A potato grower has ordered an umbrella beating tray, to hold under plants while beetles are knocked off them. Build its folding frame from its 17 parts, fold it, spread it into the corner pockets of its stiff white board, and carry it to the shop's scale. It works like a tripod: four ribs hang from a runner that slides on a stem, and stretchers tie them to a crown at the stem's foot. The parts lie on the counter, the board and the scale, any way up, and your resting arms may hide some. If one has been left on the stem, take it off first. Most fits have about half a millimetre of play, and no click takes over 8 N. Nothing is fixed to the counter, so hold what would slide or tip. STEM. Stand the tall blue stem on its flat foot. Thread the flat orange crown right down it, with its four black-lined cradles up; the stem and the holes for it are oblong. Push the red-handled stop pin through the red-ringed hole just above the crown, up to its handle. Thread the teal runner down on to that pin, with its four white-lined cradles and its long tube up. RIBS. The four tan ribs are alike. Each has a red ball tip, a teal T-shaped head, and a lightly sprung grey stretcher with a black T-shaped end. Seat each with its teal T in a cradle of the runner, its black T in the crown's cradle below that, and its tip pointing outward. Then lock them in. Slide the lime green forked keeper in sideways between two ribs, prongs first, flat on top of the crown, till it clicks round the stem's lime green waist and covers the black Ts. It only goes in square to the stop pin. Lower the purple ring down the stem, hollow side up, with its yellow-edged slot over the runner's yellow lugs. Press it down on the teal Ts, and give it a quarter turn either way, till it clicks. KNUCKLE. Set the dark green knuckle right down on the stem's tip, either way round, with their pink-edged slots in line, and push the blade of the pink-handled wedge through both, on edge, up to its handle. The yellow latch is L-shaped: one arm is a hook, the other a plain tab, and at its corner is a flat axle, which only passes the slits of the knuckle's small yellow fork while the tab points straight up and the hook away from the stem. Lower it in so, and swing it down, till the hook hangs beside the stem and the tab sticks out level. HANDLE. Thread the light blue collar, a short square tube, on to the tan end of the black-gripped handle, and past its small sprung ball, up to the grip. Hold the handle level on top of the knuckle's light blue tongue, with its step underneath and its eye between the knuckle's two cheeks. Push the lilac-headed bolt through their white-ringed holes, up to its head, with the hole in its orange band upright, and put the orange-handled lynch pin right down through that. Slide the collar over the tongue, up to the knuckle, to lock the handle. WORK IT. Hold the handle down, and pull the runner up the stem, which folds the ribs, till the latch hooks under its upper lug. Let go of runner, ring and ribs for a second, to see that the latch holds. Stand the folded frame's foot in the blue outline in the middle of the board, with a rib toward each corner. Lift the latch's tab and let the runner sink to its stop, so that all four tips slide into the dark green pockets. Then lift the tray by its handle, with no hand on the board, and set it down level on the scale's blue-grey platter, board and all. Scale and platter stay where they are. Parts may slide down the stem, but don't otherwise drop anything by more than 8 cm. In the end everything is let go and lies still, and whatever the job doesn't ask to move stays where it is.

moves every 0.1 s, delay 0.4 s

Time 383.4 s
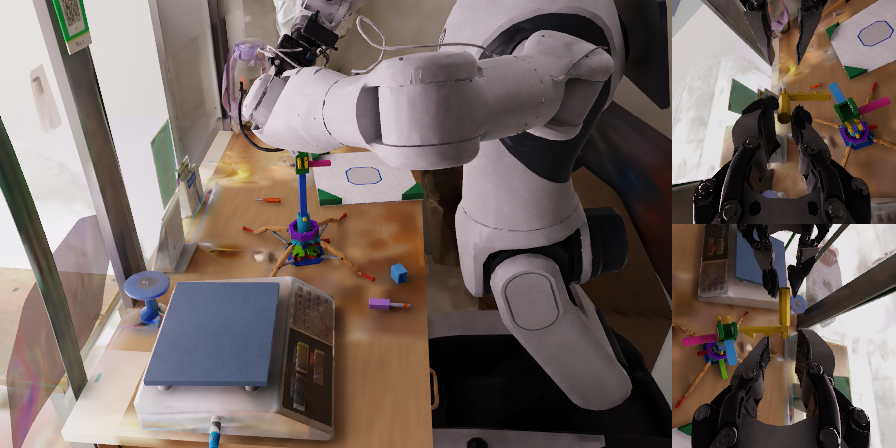C536 R472616516467546418414450507026e551568619 L470619505483539591586551494012e524566387

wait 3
R505497503496498500500 L500498497497503503490
R511494505492496499500 L499495493494505506490
R517506509488496495500 L498490491492507508490
R522517511485497491500 L499489489490509510490
R521528512485500487500 L499490489489510510490
R517532510487501487500 L500491491489510508490
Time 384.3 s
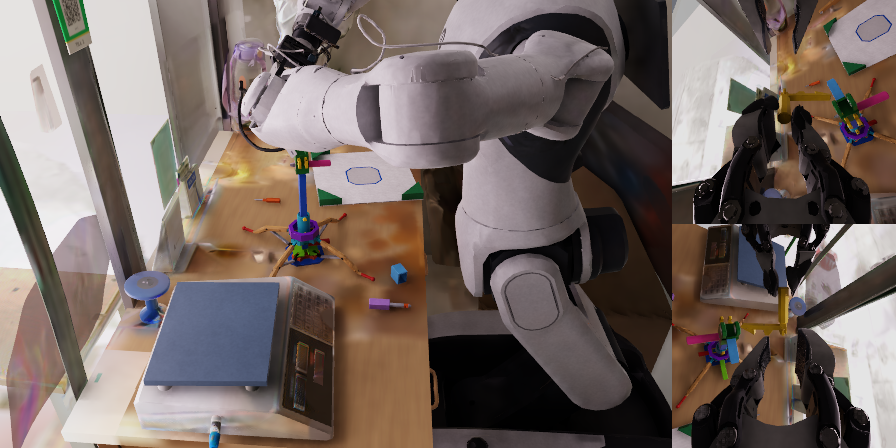C536 R473615517469543415414450507026e553569620 L470619504485541590584553490012e524565387

R510523506492500491500 L499494496493506505490
R508525505493501492500 L500495498493506504490
R509529505491502490500e499518501 L503497496491508505490
R509531505493502490500e499518500 L501495497493507505490
R507530504493502491500 L502497498493507503490
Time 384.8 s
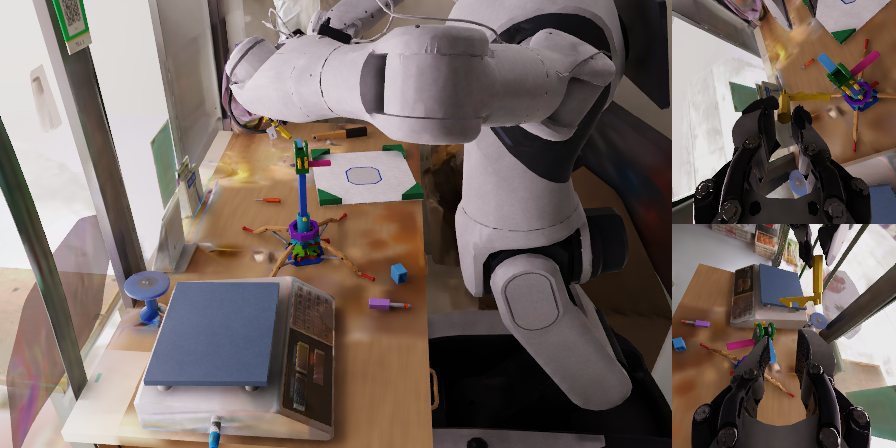C536 R483624521477526406407467514026e558578624 L470616498492556583572561466012e525559388

R506533503492502491500 L503498499491507503490
R507539504493502490500 L502497500491507503490
R506540503494502491500 L503498500491508503490e497480517
R505539502495503492500 L503500500491507502490e497478519
R505540502496503492500e491523492 L503501499490507502490
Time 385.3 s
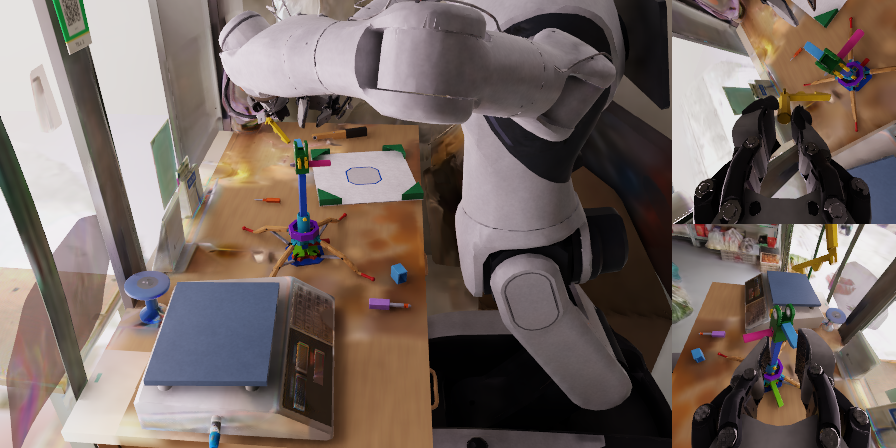C536 R487636523478515404403483520026e556585623 L471616496498567574563559449012e524555392

R503525501497502494500e496517495 L501500500494504502490
R501509500 L503501502492506501490
L506505501488510501490e497476531
L508506505486511501490e497471540
L506508502484510501490
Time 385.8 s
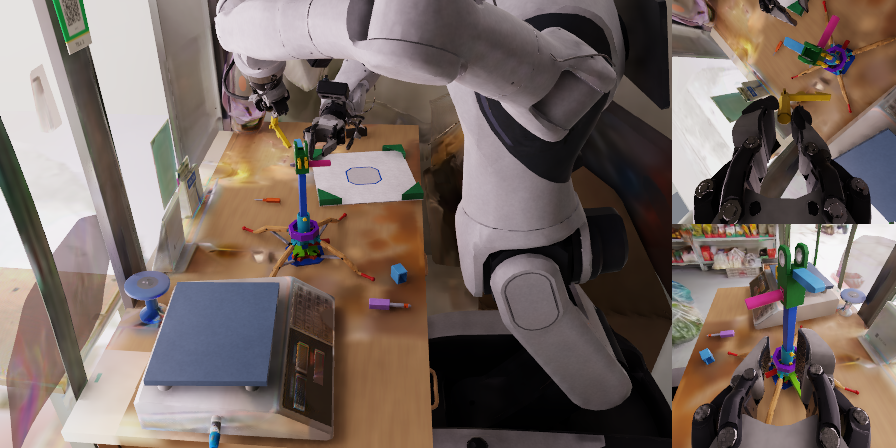C536 R489655525475509404403499525026e551593620 L473616496503578562553551432012e522547400

L508510505484510500490
L509512507485510499490e499483549
L511514509485510498490e501484555
L508515507485509499490
L505510505490506499490
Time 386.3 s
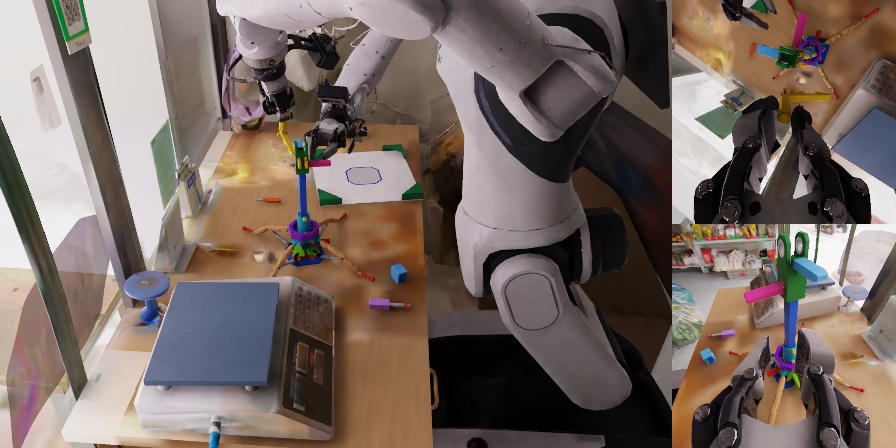C536 R489656525475509404403500525026e551594620 L476620497512590541539534414012e520538416

L505509505494503498490e504495530
L504509504495502498490e507494531
L503508502494503499490
L502506502496502499490
L503505503497502499490
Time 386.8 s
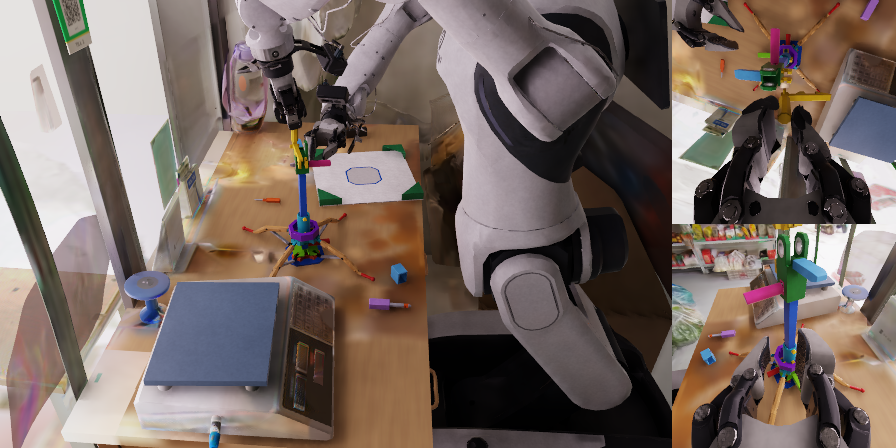C536 R489656525475509404403500525026e550594620 L481626501520596518526513404012e519534436

L503505503497502499490e508496523
L503504503497501499490e510496525
L501504500496501500490
L501503501498501500490
L501502501
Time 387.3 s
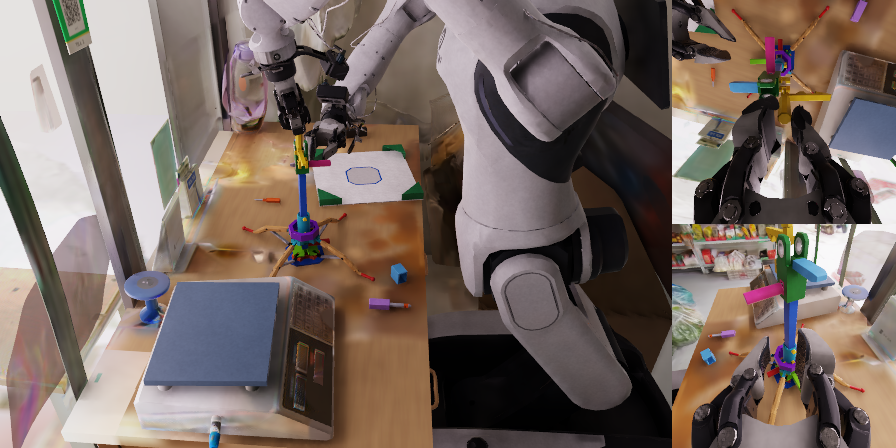C536 R489656525475509404403501525026e550594620 L483630503523597510522505403012e520534447

Le503499506
Le503499505
hold
hold
hold
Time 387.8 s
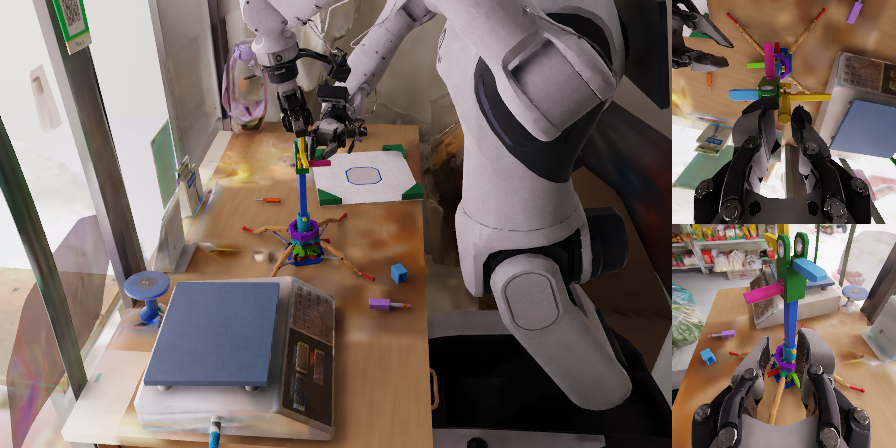C536 R489656525475509404403501525026e550594620 L484632503523597506520502402012e522533453

hold
hold
hold
hold
hold
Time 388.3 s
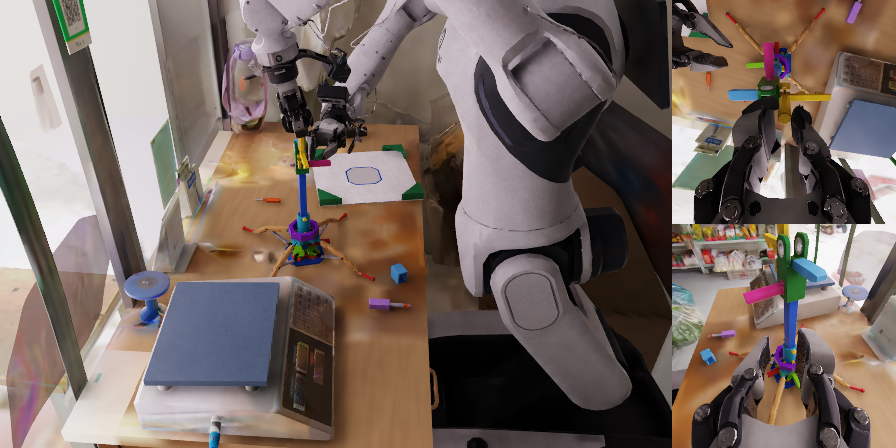C536 R489656525475509404403501525026e550594620 L484632503523597506520501402012e523533454

L501501500
L501503500500500498490
L501505500
L500506500
L500505500e502501506
L500505500e502500506
L499504499
L500504500
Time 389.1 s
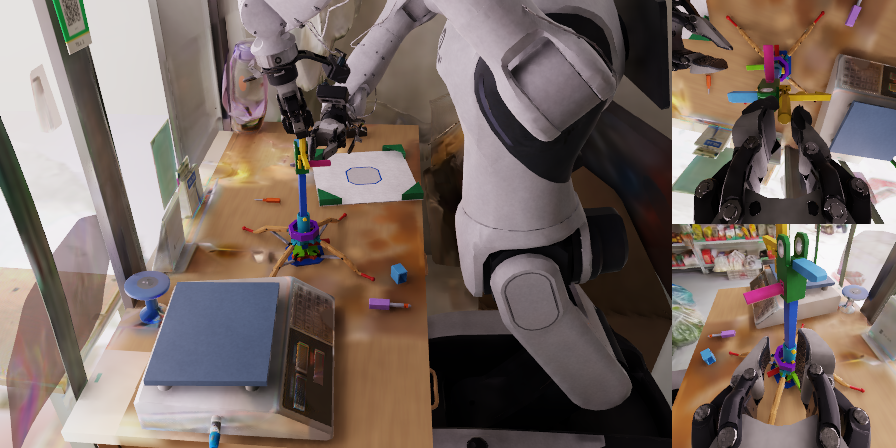C536 R489656525475509404403501525026e550594620 L484633503525597506520501402012e522534455

L500505500
L500505500
L500504500
L501504500
L500503500
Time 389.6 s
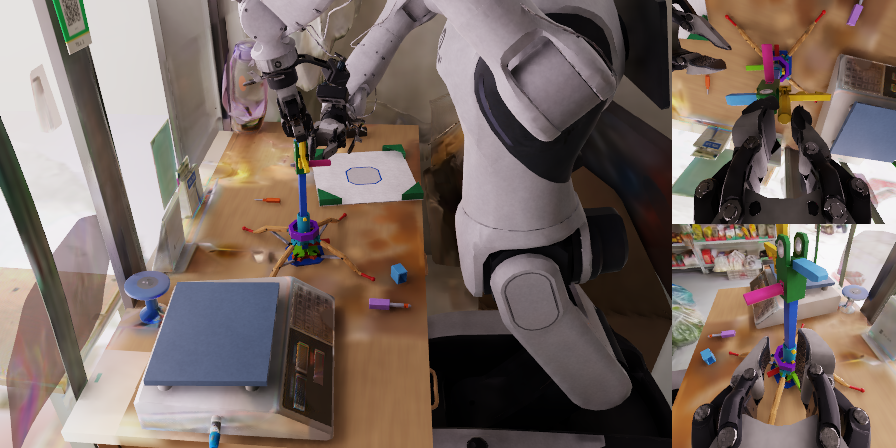C536 R489656525475509404403501525026e550594620 L484635504525597506520501402012e522535457

L501502500
hold
hold
hold
L501502496508500502490
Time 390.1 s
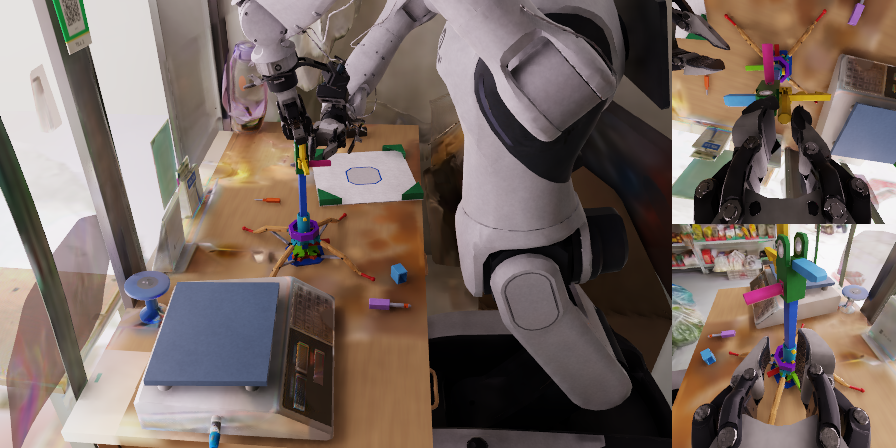C536 R489656525475509404403501525026e550594620 L484636504525597506520501402012e522535456

L502502494515500503490
L503502489517500503490
L503502490518500503490
L504503490518499503490
L504504490518499503490
L504505490518499503490
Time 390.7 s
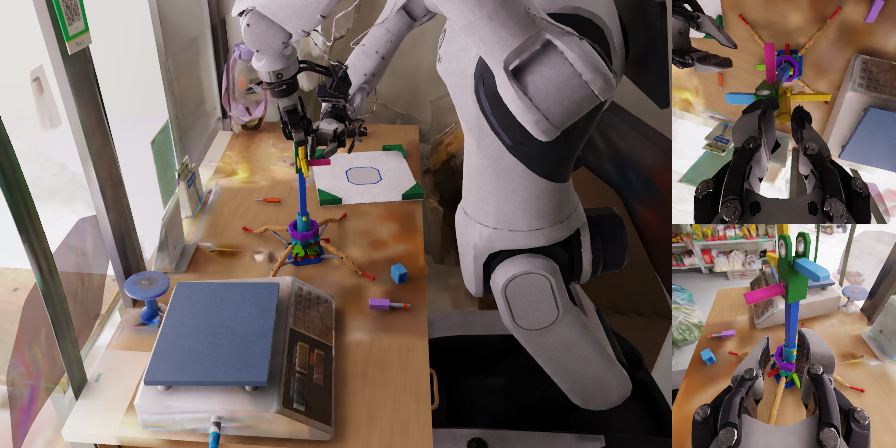C536 R489656525475509404403501525026e550594620 L484636503522595520520516403012e522533447

L503505491518499503490
L503505491518500503490
L503506491518500503490
L503507492518499502490
L503507493518499502490
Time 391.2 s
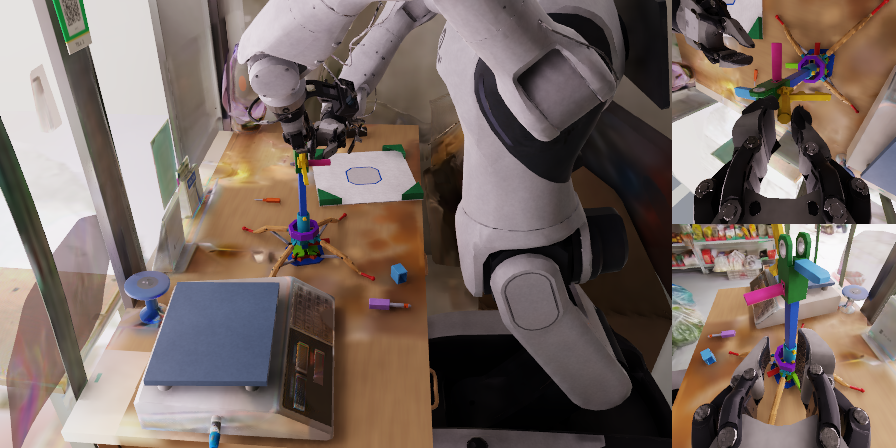C536 R489656525475509404403501525026e550594620 L484637499515584552517549415012e521533426

L503508493518499502490
L502508493518499502490
L502509494518499503490
L501509494518499503490
L501509495517499502490
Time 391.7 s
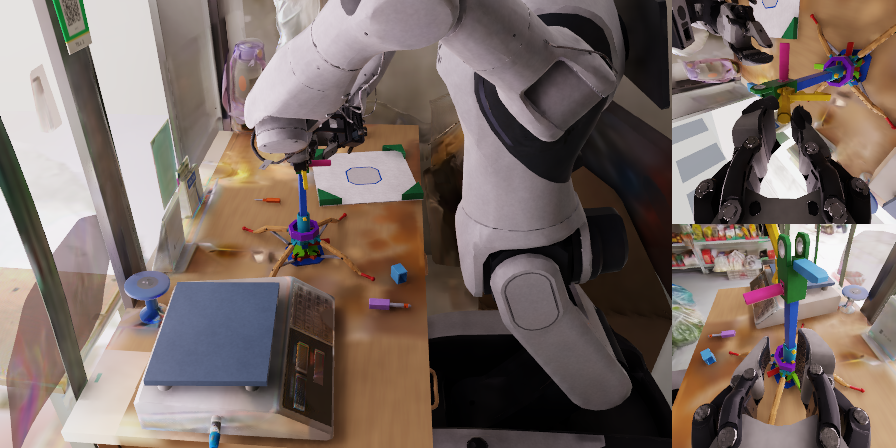C536 R489656525475509404403501525026e550594620 L485639496510563577512576436012e519542410

L500509496514499502490
L501507497511500501490
L500506498511500501490
L500506498512500502490
L500507498512499502490
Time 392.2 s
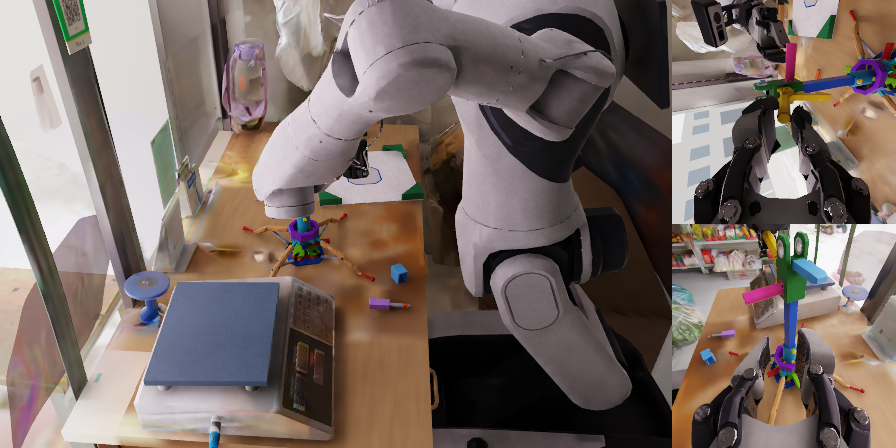C536 R489656525475509404403501525026e550594620 L486643494507536593507593463012e517556400

L500505498507499501490e503524489
L500503499e505513490
hold
hold
hold
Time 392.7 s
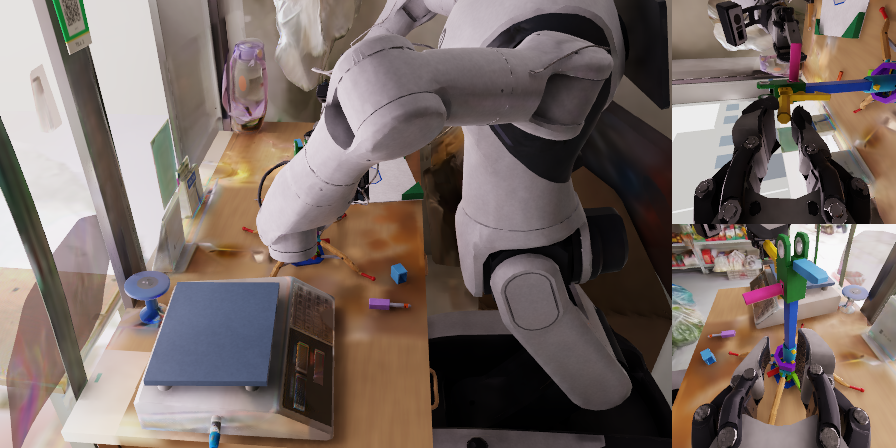C536 R489656525475509404403501525026e550594620 L486645494506517598503598483012e515568398

L500501499500500500520
L500500499500500500520
L500500500500500500516
hold
hold
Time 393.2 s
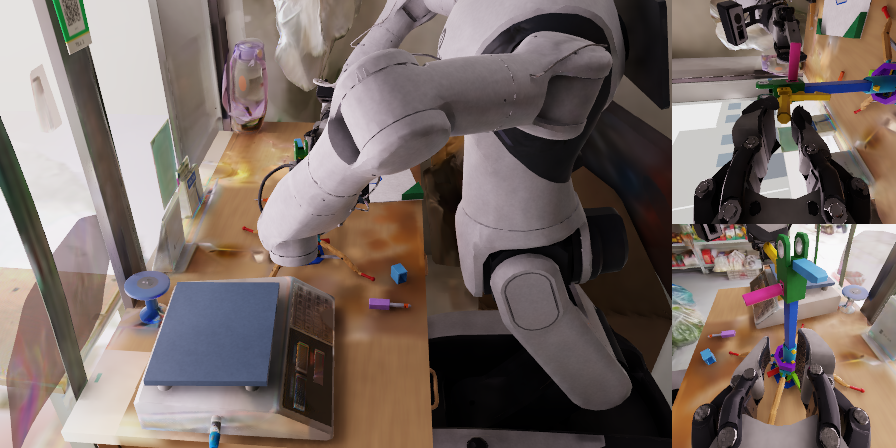C536 R489656525475509404403501525026e550594620 L486645494505516599503599484013e516571396

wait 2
L500499493
L499498485
L499498488
L498498490e511507485
L499498489e513509482
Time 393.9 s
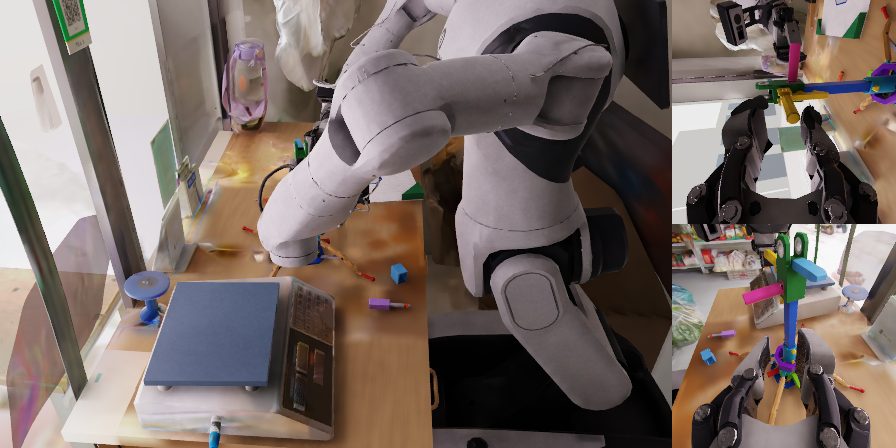C536 R489656525475509404403501525026e550594620 L486645493506516599503599484031e516571395

L498497488
L499498491
L499499492
L499499493
L499500492e508506490
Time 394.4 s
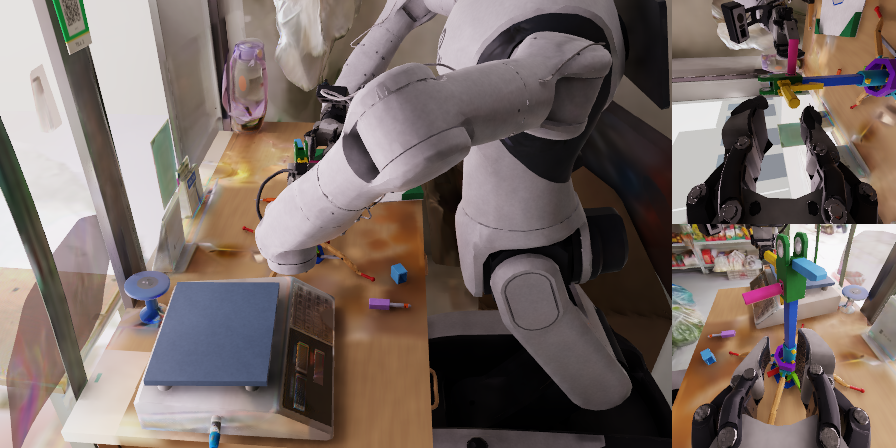C536 R489656525475509404403501525026e550594620 L486644487506516599503599484031e520573389

L499500492e509507490
L498499494
L499499497
hold
hold
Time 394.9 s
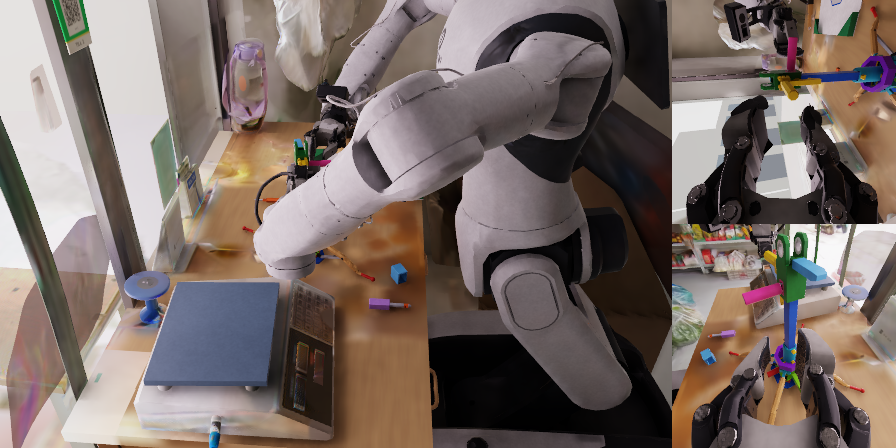C536 R489656525475509404403501525026e550594620 L486644483506516599503599484031e523574386

hold
Re489490495
Re479480490
Re475476487
Re474476484
R497498501e472474480
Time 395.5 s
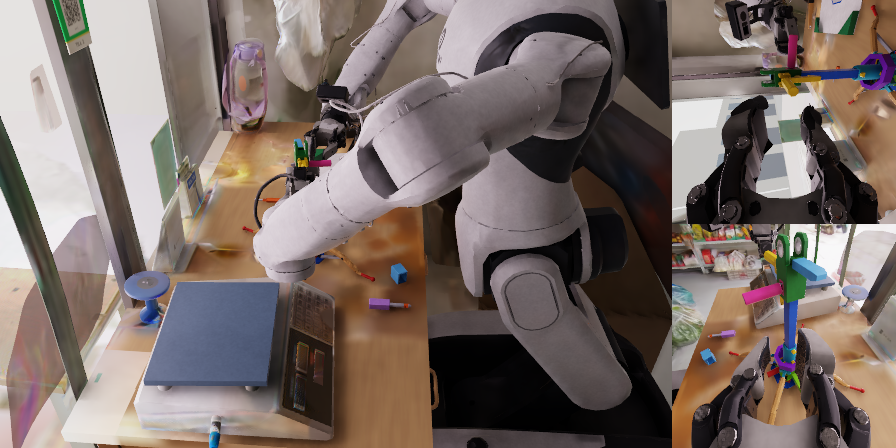C536 R489656524475508404403501525026e549593619 L486644482506516599503599484031e524575385

R495496502e470472476
R496498505e470472473
R497499506e470473470
R497499506e471474467
R497499505e471477464
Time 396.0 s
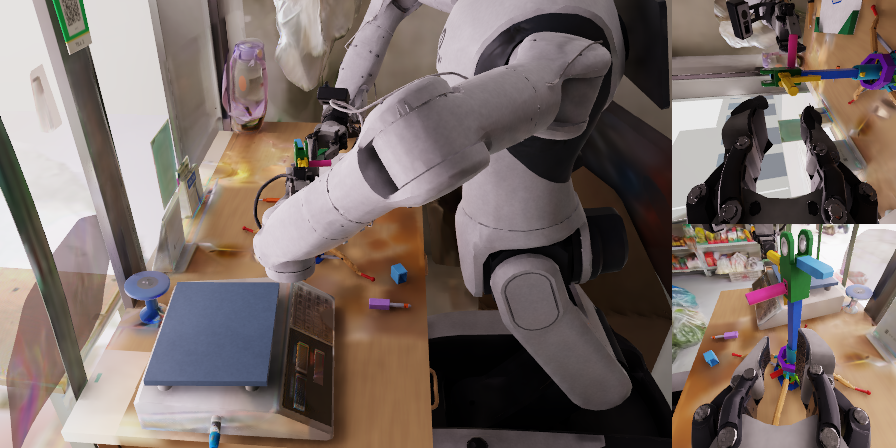C536 R490656523476508403403502525026e539585613 L485644482505516599503599484031e524575385

R498500505e472480462
R498500505e473482459
R498499505e475485457
R497499504
R497499503
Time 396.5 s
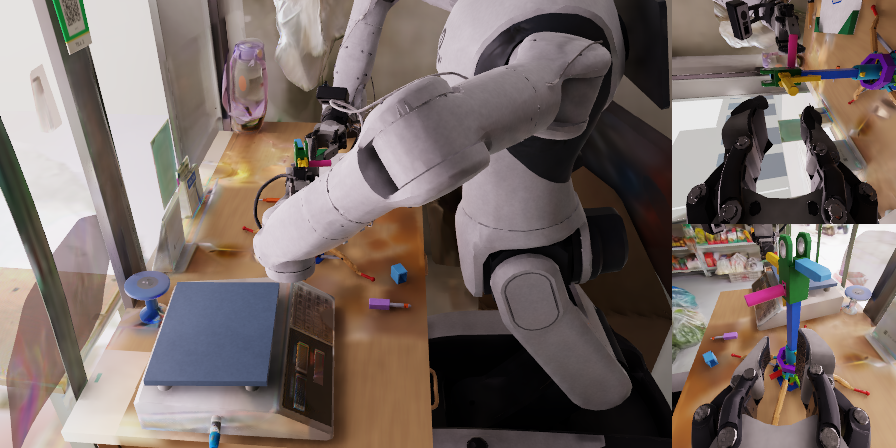C536 R490656523475508403403502525026e529577603 L485644482505516599503599484031e524575385

R496497502
R498497501
R499499501
hold
hold
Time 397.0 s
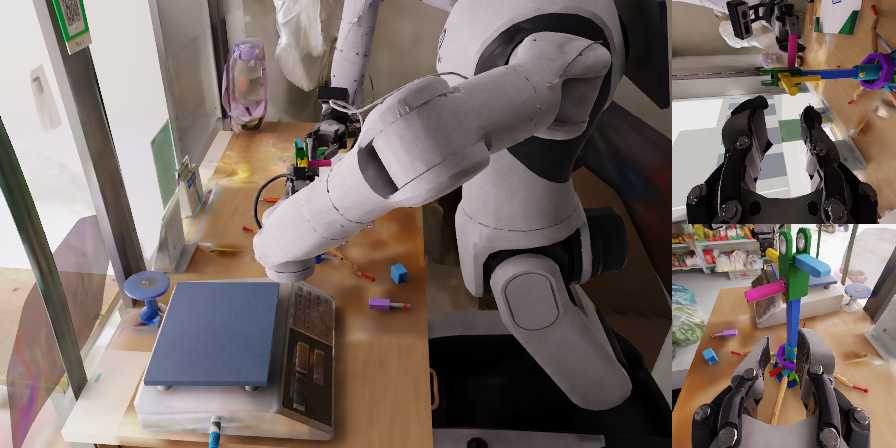C536 R490656524475509403403501525026e522573593 L485644482505516599503599484031e524575385

hold
hold
hold
hold
R502503512501503497500 L505505501500498496500
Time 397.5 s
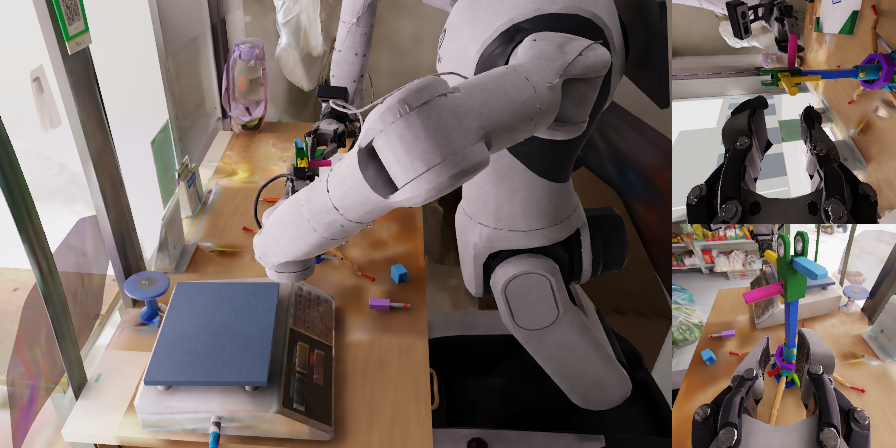C536 R489656524475509404403501525026e521573591 L485644482505516599503599484031e524575385

R504507524501507494500 L510510501500495492500
R506509533502510493500e520500533 L515513501500494489500
R507510534502511492500e525500537 L515514500500494489500
R506507535501512493500 L515514501500494489500
R504504520501506496500 L510509501500497493500
R504506521501506496500 L511508501500497493500
R505508528501509494500e522500523 L511510501500495491500e507506494
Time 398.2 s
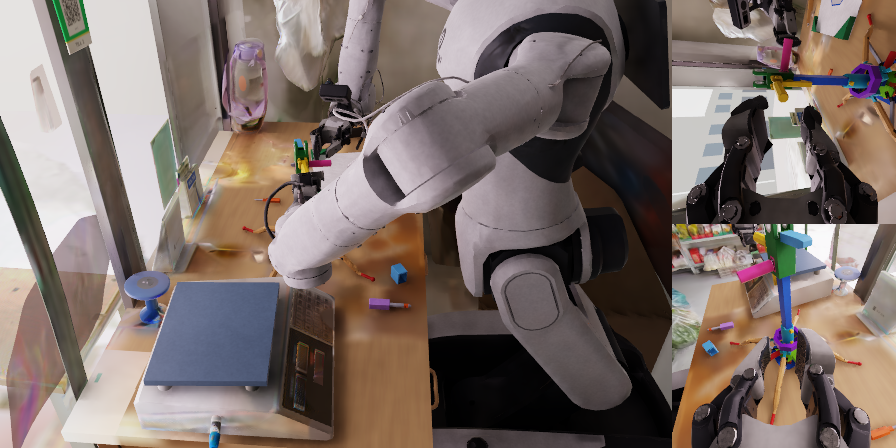C536 R491659534466514407407507535026e525572597 L489647482500516599515598485031e526576384

R508511535502511493500e527500527 L515513500500494489500
R504505523501507496500 L510508501500496493500
R505506522501506496506 L511508501500496493506
R506508529502508496506 L512511501500495490506
R508511535503510495500e520499515 L515514501500494489500
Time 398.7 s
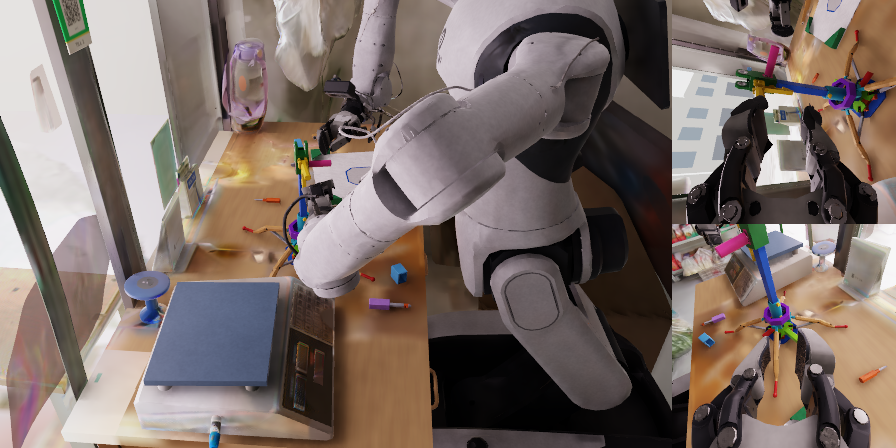C536 R493663549454520414414515549026e534572607 L494653482494517598532594486031e528578382

R505506523502507496500e517499512 L510509501500496493500
R504505523501506497500 L511508501500496493500
R505507529502507497500 L512510501500495491500
R507511536503509496500 L516513501500495489500
R505507523502506497500 L511510500500496492500
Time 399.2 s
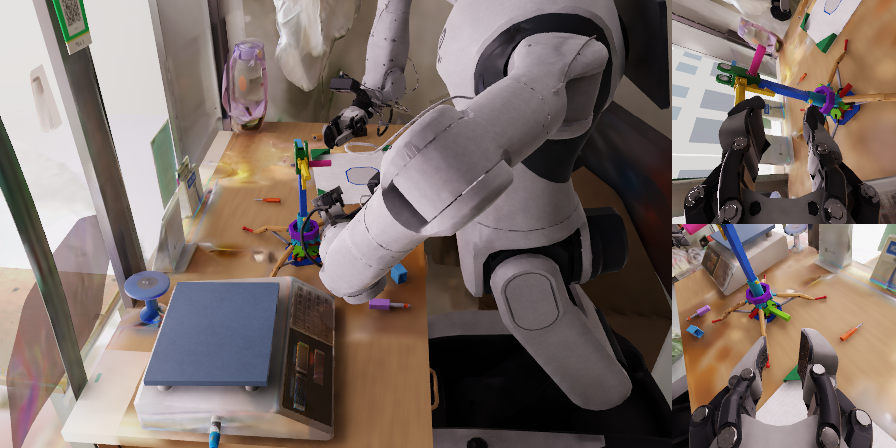C536 R496667563444527422423519561031e542572614 L499658483488518598546588490036e529581380

R504506523502506498500 L511509500500496492505
R505508529502508497500 L512511501500495491505
R507510535503509497500 L515513501500494489500
R505506523502505498500e512501507 L511509501500496493500
R505506524502505498505e512502507 L511509501500497493500
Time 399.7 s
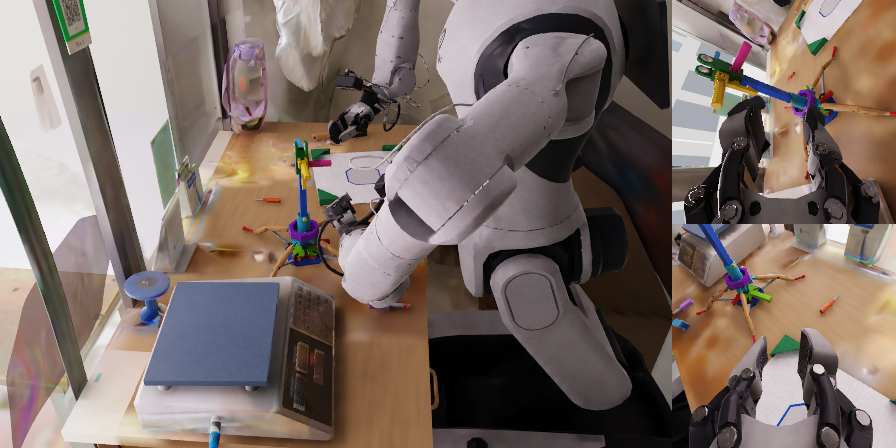C536 R499671576437533430432520571031e547571618 L503662483482520596559581494037e531583379

R505508530503507498505 L512511501500495491500
R507511535503508497500 L515513501500494489500
R505507523502505498500 L512508501500496492500
R506507524502505499500 L512508501500497493500
R507509530503506498500 L512511501500495491500
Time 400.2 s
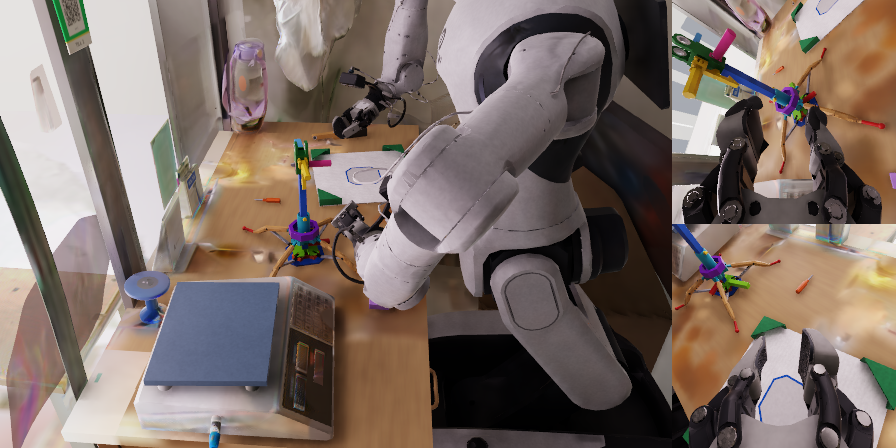C536 R501675591430538440442520579034e552572620 L508667483477523594570571500040e531586379

R508512535504507497500 L515513501500494489500
R506508523502505498500 L512508502500496493500
R507508523502505499500 L511508503500497493500
R507510529503506498500 L512510502500495491500
R508511535504507498500 L515512502500494489500
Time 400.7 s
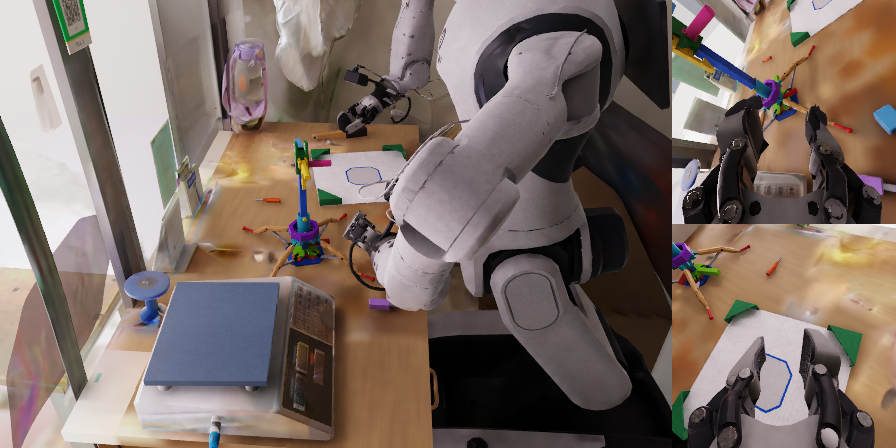C536 R504679606425543450452517586036e555574622 L514673482472528592581559507040e532589379

R506508523502504499500 L511508503501497493500
R507509523502504498500 L511507503501497493500
R507510529503505498500 L511510502500495491500
R508511534504507499500 L515512502500494490500
R506508522503505499500 L511507502500496493500
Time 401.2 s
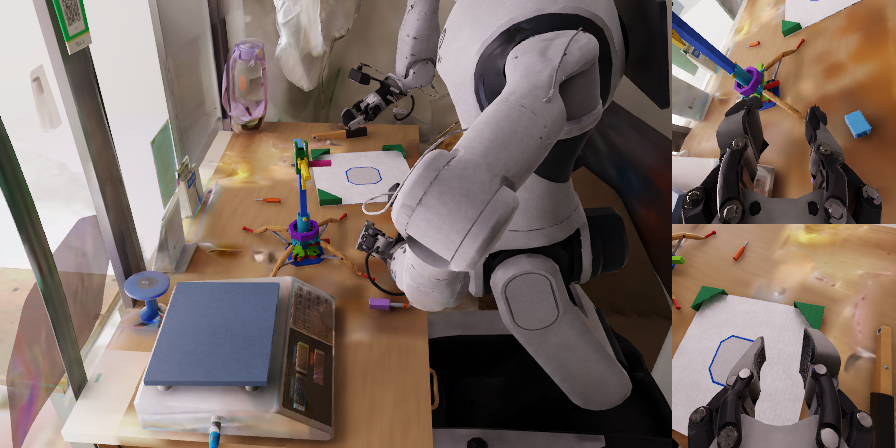C536 R507683620422547460461513591036e559577624 L519678483468533589588546514040e533592379

R506508522502504499500 L511508502500497493500
R506509530503505499500 L512510502500495491500
R509511536504507498500 L515512502500494489500
R506507523503504499500 L511507503501497493500
R505507521503504499500 L510507503501497494500
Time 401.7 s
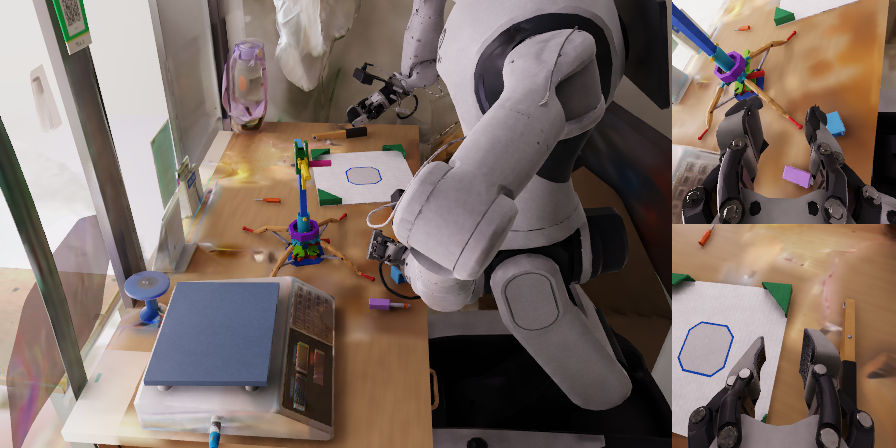C536 R510688633419551470470509595036e563581626 L524683483466537586592533522040e533596380

R506508524503505499500 L510509502500496492500
R507508525503505499500 L511509502500496492500
R506507520502504499500 L509506502500497494500
R504506516501503499500 L508505502500498495500
R503504509 L505502502
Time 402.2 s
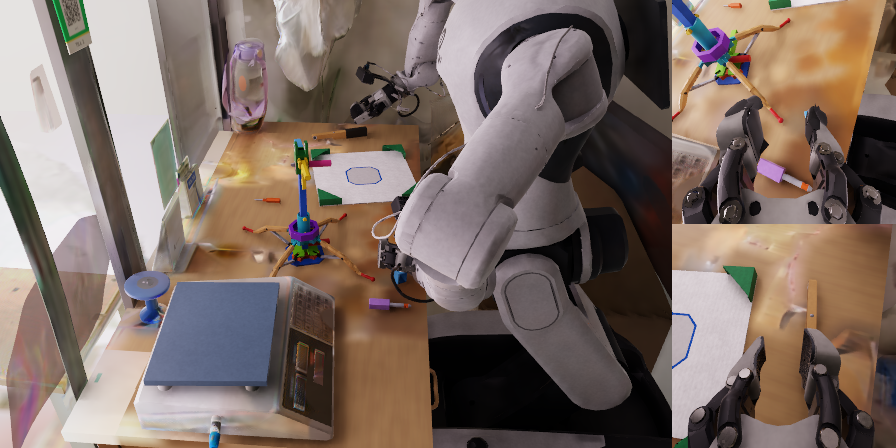C536 R512691648418554480479503598036e567585627 L529688483464542583593520530040e534600380

R502502503 L506503502501498497500
L507505502501497495500
L508506502500497495500
L506505502500498496500
L506504502500498496500
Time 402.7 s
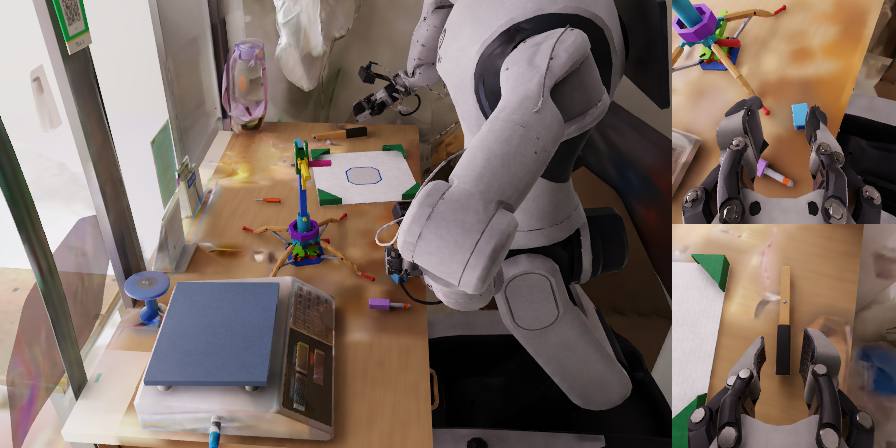C536 R514694656418555486484501599036e570589627 L532691483464546581593511535040e535602381

L506504501500498496500
L506504502500498496500
L505503502500499497500
L503501502
L502500502
